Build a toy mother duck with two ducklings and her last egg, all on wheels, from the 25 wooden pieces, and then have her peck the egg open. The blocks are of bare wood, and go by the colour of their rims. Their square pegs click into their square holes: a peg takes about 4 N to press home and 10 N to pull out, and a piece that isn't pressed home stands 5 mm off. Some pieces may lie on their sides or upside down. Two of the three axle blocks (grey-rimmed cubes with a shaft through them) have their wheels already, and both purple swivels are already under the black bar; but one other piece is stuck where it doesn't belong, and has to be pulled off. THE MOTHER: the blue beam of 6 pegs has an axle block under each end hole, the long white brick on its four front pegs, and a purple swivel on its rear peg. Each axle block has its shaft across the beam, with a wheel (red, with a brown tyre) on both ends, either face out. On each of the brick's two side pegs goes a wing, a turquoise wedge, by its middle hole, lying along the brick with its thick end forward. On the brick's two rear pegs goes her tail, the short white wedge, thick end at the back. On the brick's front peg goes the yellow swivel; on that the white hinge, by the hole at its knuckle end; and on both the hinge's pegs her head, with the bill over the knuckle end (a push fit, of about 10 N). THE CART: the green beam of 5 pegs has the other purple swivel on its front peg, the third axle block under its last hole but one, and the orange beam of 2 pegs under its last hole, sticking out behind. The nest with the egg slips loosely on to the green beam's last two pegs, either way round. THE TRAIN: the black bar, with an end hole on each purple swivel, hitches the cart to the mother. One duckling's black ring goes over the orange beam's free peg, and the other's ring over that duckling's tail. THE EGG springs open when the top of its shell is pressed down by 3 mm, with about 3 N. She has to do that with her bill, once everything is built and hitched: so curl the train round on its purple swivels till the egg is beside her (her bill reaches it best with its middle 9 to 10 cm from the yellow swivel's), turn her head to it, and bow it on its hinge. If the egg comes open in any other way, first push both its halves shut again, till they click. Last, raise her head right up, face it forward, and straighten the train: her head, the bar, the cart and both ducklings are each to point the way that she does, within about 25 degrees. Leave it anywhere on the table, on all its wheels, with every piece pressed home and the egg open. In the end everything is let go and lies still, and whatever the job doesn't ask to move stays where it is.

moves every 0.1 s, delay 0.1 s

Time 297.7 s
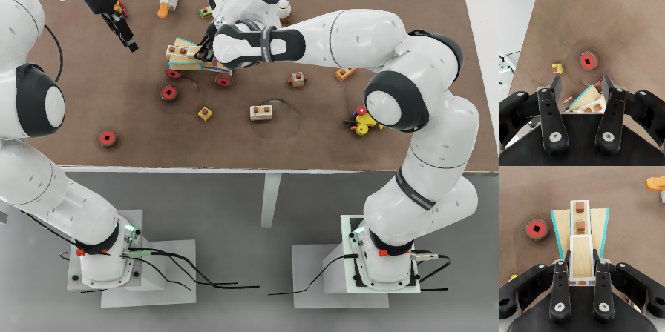C569 R464764441445582513522499598034e577670356 L422745431535586463448551569046e394661339

R503494499500500500519 L516502509509507507463
R509485498500500500507 L521503512512511510479
R515477496 L523503514515513513487
R523467493 L525503516516513515500
R530459489 L525503517517513515500
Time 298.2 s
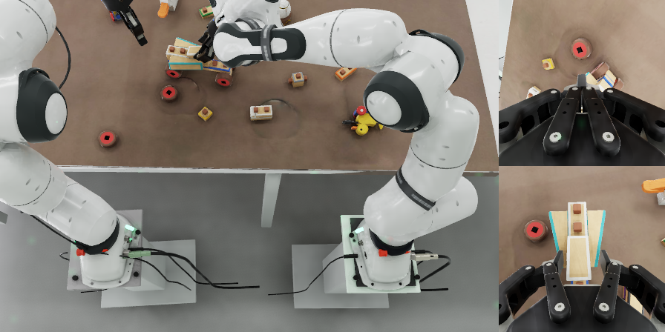C569 R464762442444582514522498597056e578670356 L430747436526592472453537580000e396661338

R538460484499496499500 L524503517517513515500
R543465481499493498500 L523503517518512515500
R551479479499488496500 L520506516516511514500
R556490479499485495500 L518508514515510513500
R558499479499482495500 L511511510511507511500
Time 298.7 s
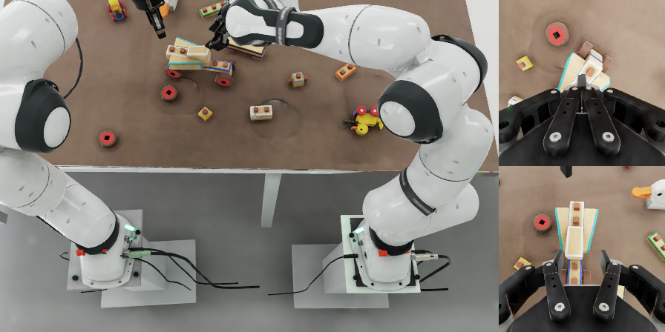C569 R475750442444582510514498599056e582665348 L442748443509599491464512592000e398660336

R558504480499480495500 L506513508508505509500
R544503481499485496500 L499510505505502507500
R540503482499486496500 L496508504503501505500
R536502481499487497500 L494506503502500505500
R536501481499487497500 L494506503501500504500
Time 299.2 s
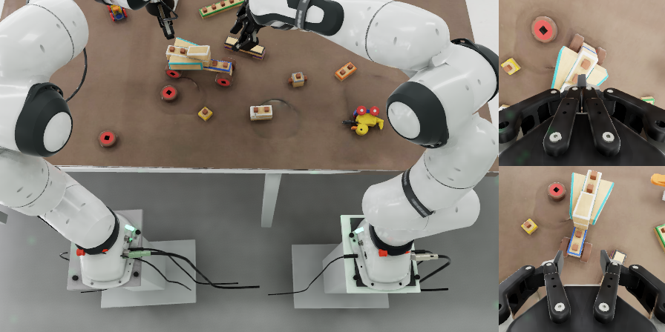C569 R491752440447585498491497600056e586663345 L446752445504600498469503595000e400660336

R530499483499491498500 L494504503501500504500
R527498484499493498500 L495503503501500504500
R524497483499494498500 L495502503501500504500
R523497483499494498500 L495502504501500504500
R522497484499494498500 L495502504501500504500
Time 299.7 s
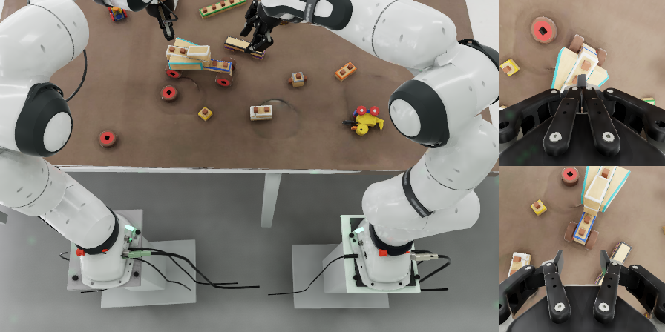C569 R498753439449586491479497598056e588662345 L446753444504600499469503595000e400660336

R521498484499495498500 L495502504501500504500
R519498485499496498500 L496502503501499504500
R518498485499496498500 L497501503
R519497485499496497500 L499501502
R519497486499496497500 L499501502
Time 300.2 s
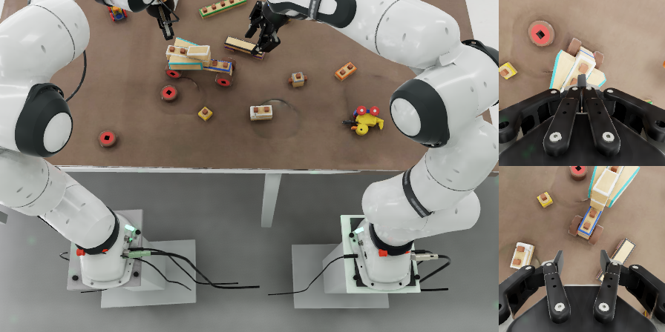C569 R502754438450586488472497596056e588662344 L445753445500600500468500595000e400660336

R517496486499498497500 L499501502
R515496487 L499501502
R513496487 L499501502
R512497487 L500501502
R512497488
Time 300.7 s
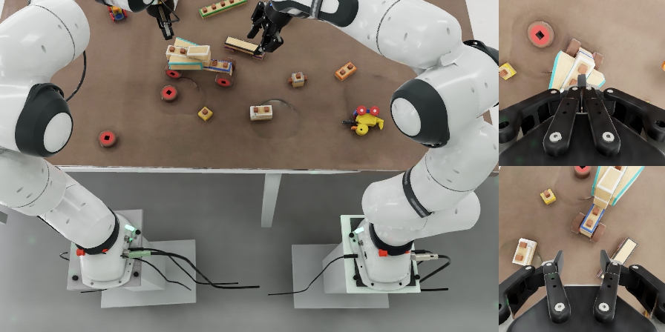C569 R504754438451586487470498595056e588662344 L444753445500600500468500595000e400660336

R511498489
R508499491
R504500494
R501501497 L501499501
hold
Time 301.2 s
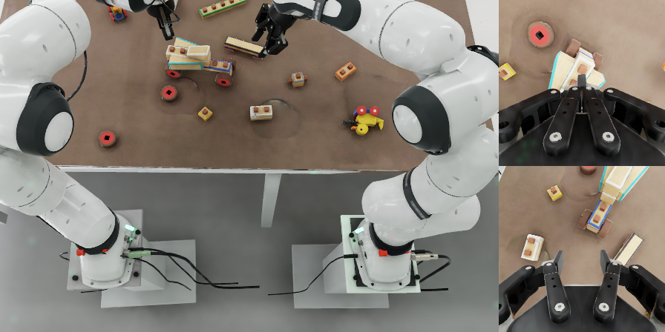C569 R507753435453587486470499595056e589661340 L444753445500600500468500595000e400661336

R497501502
R497500503
R497500503
R497500503
R497500503
R497500503
R497500503
R497500503
R497500503
R497500503
R497500503
R497500503
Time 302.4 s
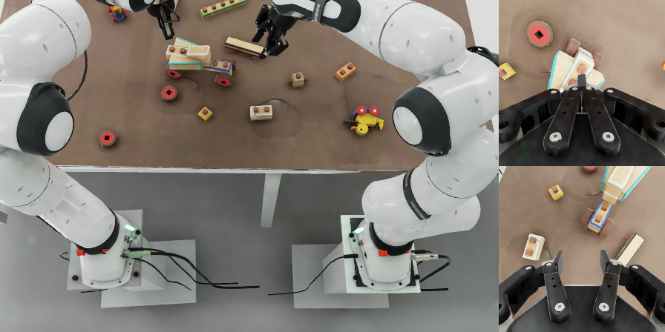C569 R507753434454588486470499595056e588660340 L445753445500600500468500595000e400661336

R498500502
R499500501
hold
hold
hold
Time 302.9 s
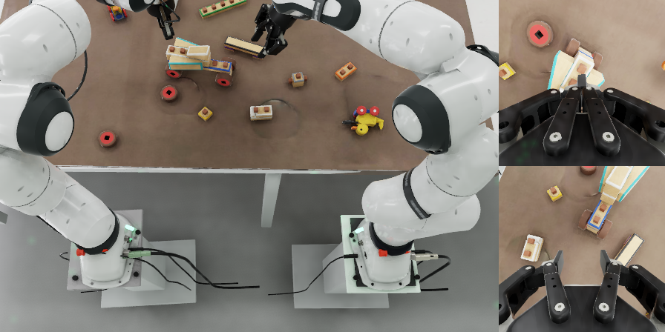C569 R506753435453587486470499595056e589661341 L445753445500600500468500595000e400661337

hold
L500501500
L500503500
L500508500
L500512500
L500518500
L500522500
L500523501
L500522501
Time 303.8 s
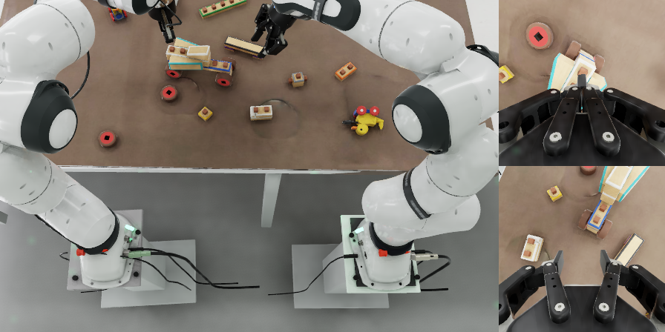C569 R506753435453587486470499595056e589661341 L444758445498600498468501595000e401661338

L500517501
L501512501502500498500
L500511500
L500511500501500498500
L500513499
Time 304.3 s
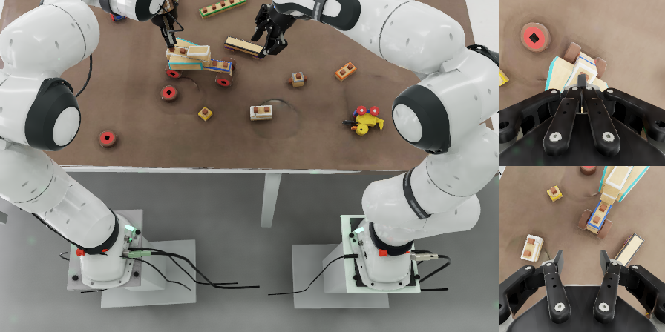C569 R506753435453587486470499595056e589661341 L444763445498600498468501595000e402661339

L500514499
L501515499500501498500
L500516498
L500519497499501499500
L500523496
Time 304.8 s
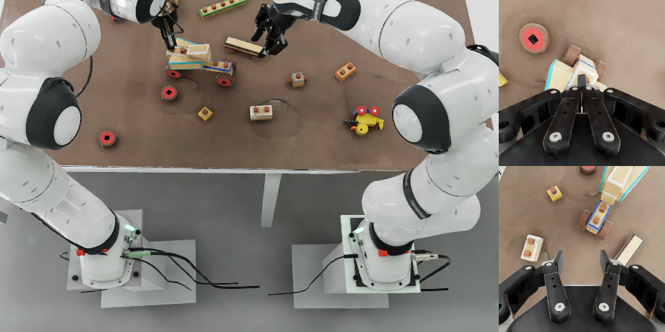C569 R506753435453587486470499595056e589661341 L444764445498600498468501595000e402662340

L500525496498501499500
L500528495
L499531495
L499534494497501500500
L499537493497501500500
L498540493496501500500
L498541493496501500500
L498544492496501500500
L498546491496501500500
L498547491495501501500
L498547491495501501500
L497547491495501501500
L497547491495501501500
L498547491495501501500
L498547491495501501500
L497547491495501501500
L497547491495501501500
L498547491495501501500
L498547491495501501500
L497547491495501501500
L497547491495501501500
L498547491495501501500
L498540492496500500500
L498534493497500500500
L498527494
L499521495
L499514496498500500500
L499507498
L499501499499500500500
L500494500
L500492500
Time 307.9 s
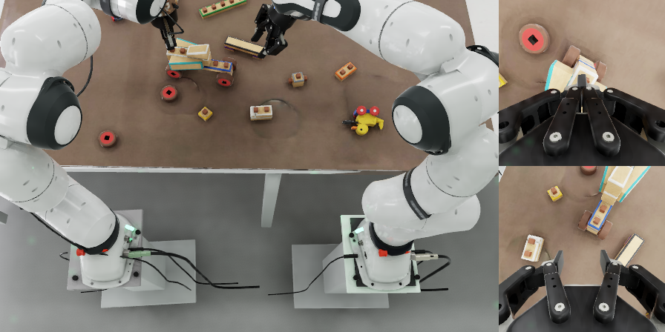C569 R506753435453587486470499595056e589661340 L444765445497600498468501595000e403662340

L501491500
L504490500
L507490499
L514491498
L520493498
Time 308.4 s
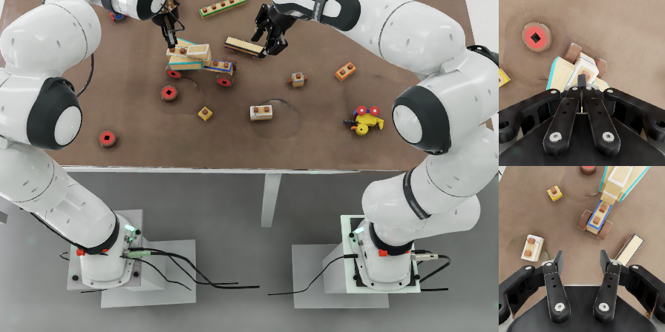C569 R507753435453587486470499595056e589661340 L445762445497600497468502595000e403662340

L524496497
L526500497
L522504498
L518506499
L512506501
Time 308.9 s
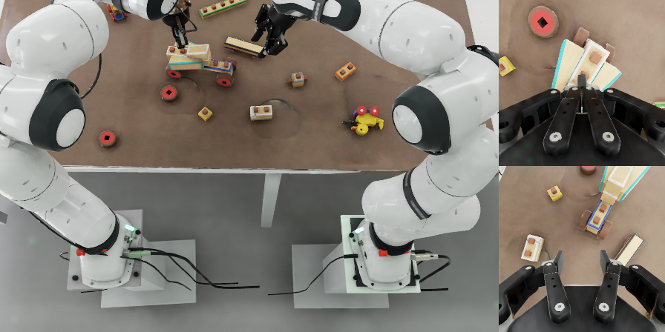C569 R507753435453587486470499595056e589661340 L453761443497600497468501595000e405662340

L507505501
L505503502
L504502502
L504501502
L505500502
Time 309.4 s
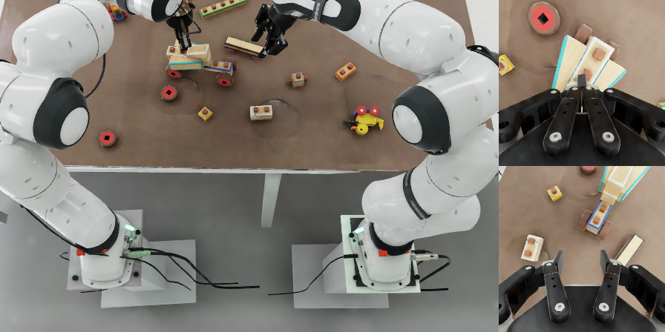C569 R507753435453587486470499595056e589661340 L454763443496600496468502595000e406662342

L504503501
L504506500
L503510499500499499500
L503512499
L502514498500499499500
L502517497499500500500
L501520496
L501523495
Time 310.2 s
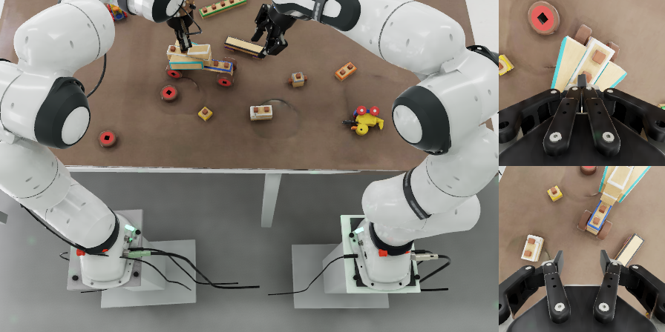C569 R506753435453587486470499595056e589661340 L454764443496600496468502595000e406663342

L500526494498500501500
L500529493
L499532492497500501500
L499535491497500501500
L498537491496500502500
L498539490496500502500
L497539490496499502500
L496541490496499502500
L495542490496499502500
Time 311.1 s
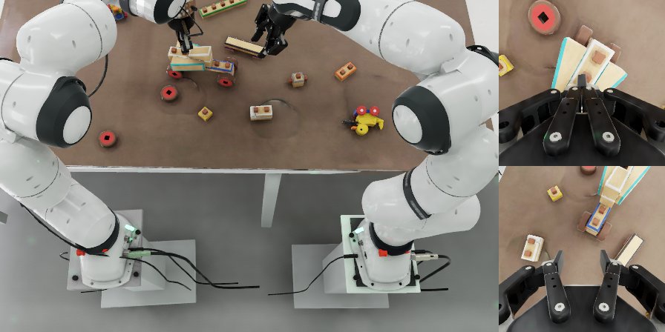C569 R506753435453587486470499595056e589661340 L454765443495600496468503595000e407663342

L495543490496499502500
L495543490496499502500
L495543490496499502500
L495543490496499502500
L495543490496499502500
L495543490496499502500
L495543490496500502500
L495543490496500502500
L495543490496500502500
L495543490496500502500
L495543490496500502500
R503500500 L496528493497500501500
R506499500 L498514496498500501500
R509498499 L499499499500500500500
R508498499 L499499500
R520496496 L499499500
R532493493500498499500
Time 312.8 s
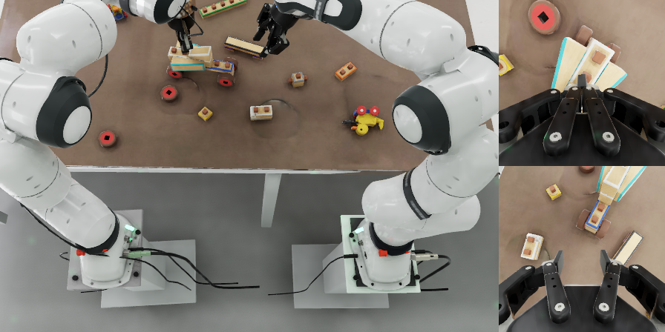C569 R508753435453587487471499596056e589660340 L454765443495600496468503595000e407663342

R545491491 L499496499
R552489489500498498500 L499493499
R549489489 L499491499
R549489488501499497500 L499484499
R548490487501498497500 L499478498
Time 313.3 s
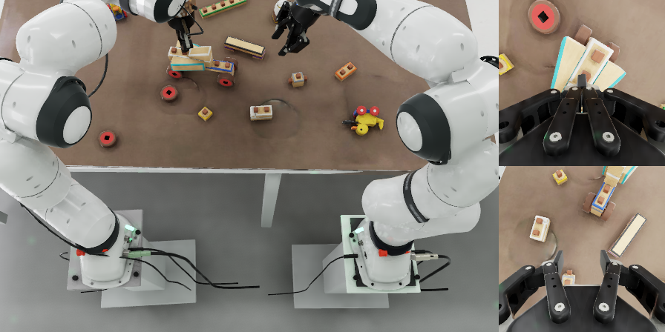C569 R522750435454588487471499596056e590659333 L455764443495600496468503595000e407663342

R545491487500498498500 L499475498
R547491487500498498500 L499471499
R549491488 L499469501
R546492488500498498500 L499470501
R546492488500498498500 L502477511501499497540
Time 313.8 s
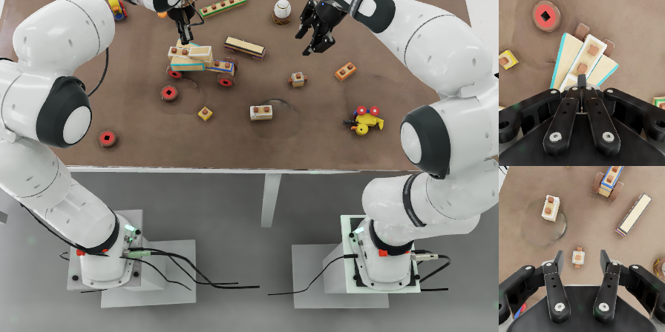C569 R539747433456589488472498596056e591657326 L455757445495600495468503595000e407663343

R546492488500498497500 L506486521502499496540
R538494489500498497500 L509498531502498494540
R530496490500497497500 L514510539502498493540
R523498491499497496500 L518518544502498492529
R516500492499497496500 L520522548502499491516
